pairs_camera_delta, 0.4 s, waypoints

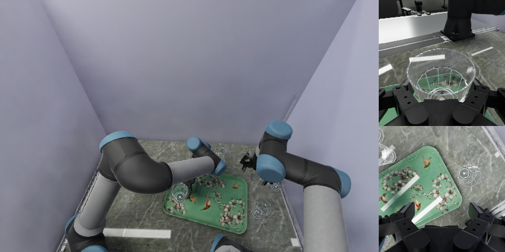R 281 220 744, -2 72 69, 73 49 -49, 85. L -50 355 893, -48 84 -25, -85 -38 36, 77. Camera 980, 1 -71 -71

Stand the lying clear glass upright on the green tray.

R: position x=+0 y=+0 z=+0 | L: position x=-1 y=+17 z=+18 rotation rx=-0.3 ry=-0.1 rz=-0.1 grip=-17
